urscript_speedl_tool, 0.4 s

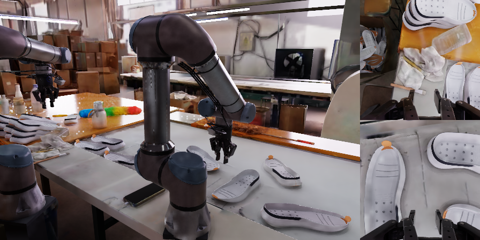R 193 496 1111, -1 100 1, -67 -1 74, 40. L -705 300 1366, 0 100 1, 51 0 86, 39. Camera 572, 0 27 96, 100 0 0

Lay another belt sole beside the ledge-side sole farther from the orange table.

speedl(in_tool([-0.011, -0.059, 0.001, 0.01, -0.01, -0.10]), a=5) # right
rq_move(140) # right
speedl(in_tool([0.000, 0.000, 0.000, 0.00, 0.00, 0.00]), a=5) # left
rq_move(139) # left
